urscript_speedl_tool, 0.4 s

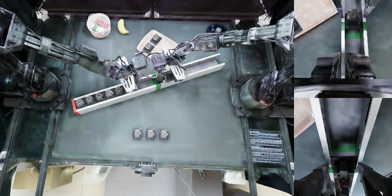R 62 740 331, -46 88 -16, 33 0 -95, 47. L -38 754 323, 54 82 18, 32 0 -95, 8. Camera 813, 0 96 30, 100 1 0

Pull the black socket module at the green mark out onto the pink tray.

speedl(in_tool([0.001, 0.002, -0.001, 0.00, 0.00, 0.00]), a=5) # right
rq_move(63) # right
speedl(in_tool([0.000, 0.000, 0.000, 0.00, 0.00, 0.00]), a=5) # left
rq_move(255) # left
